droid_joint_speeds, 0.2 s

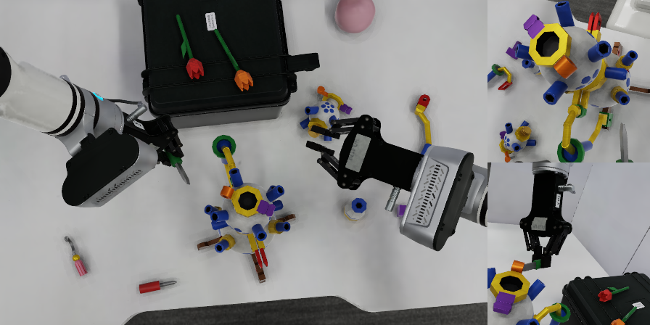R joints 4 98 -104 -96 85 46 -81, 384 -79 257, 49 73 -47, 87 -36 34, 16. L joints -51 -102 86 61 -59 -93 -225, 389 114 208, 1 -44 -90, -45 80 -40, 13. Camera 160 27 977, 27 -1 -96, -5 -100 0

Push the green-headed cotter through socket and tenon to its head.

[0.01, -0.01, -0.01, -0.02, -0.01, 0.01, 0.01, 0.76, -0.20, -0.18, -0.19, -0.16, 0.06, 0.15, -0.85, 1.00]
